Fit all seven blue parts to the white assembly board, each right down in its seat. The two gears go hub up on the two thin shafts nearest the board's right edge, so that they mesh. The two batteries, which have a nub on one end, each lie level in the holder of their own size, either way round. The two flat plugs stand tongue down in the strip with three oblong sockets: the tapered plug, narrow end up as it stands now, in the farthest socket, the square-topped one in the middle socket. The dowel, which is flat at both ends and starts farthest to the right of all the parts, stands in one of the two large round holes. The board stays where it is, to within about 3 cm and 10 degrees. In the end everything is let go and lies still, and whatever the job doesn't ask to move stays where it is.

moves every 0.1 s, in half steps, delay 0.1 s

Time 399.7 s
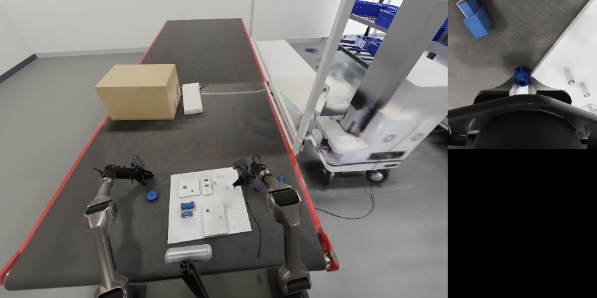C546 R525726408477593529419498442014 L398722421555570546437498578017

hold
R500492500
R500482500
R500464498
R498446498502498500490
R491444485510492507490
R481450475517486513490
R476464467521480515490
R476474469523480517490
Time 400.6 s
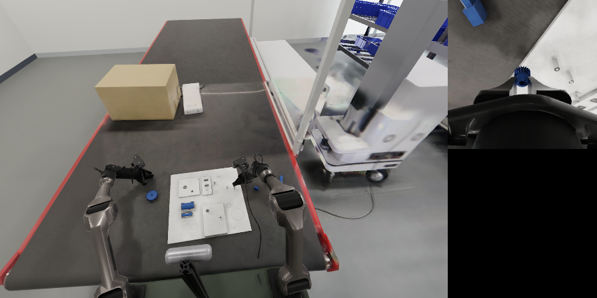C546 R522719405470590532423497437014 L398722421555570546437499578017

R478476471521482517490
R479478475521484517490
R487482483513490511490
R487486485511490511490
R487488483509492511490
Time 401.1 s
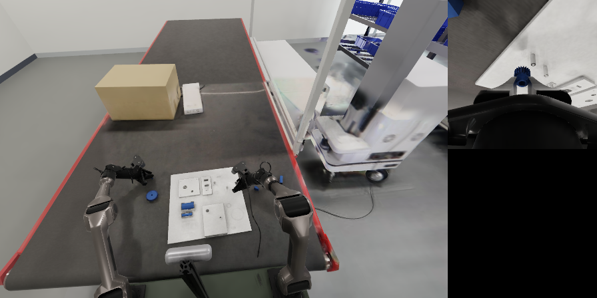C546 R518716400458582539430498429014 L398722421555570546437499578017

R487490481509490511490
R489498485508492508490
R491504489504494508490
R493510490502494508490
R491512489500496508490
